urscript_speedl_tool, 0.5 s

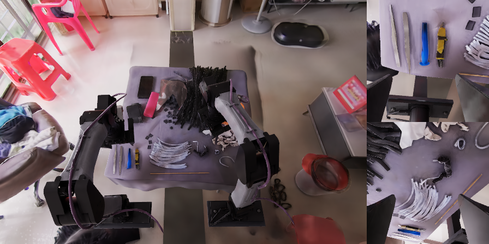R 101 736 401, 15 98 9, 43 2 -90, 86. L -269 747 335, -4 97 26, 99 0 15, 86. Camera 886, -1 86 51, 100 1 0

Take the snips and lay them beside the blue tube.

speedl(in_tool([0.000, 0.000, 0.000, 0.00, 0.00, 0.00]), a=5) # right
rq_move(0) # right
speedl(in_tool([0.001, -0.001, -0.001, 0.00, 0.00, 0.00]), a=5) # left
rq_move(1) # left
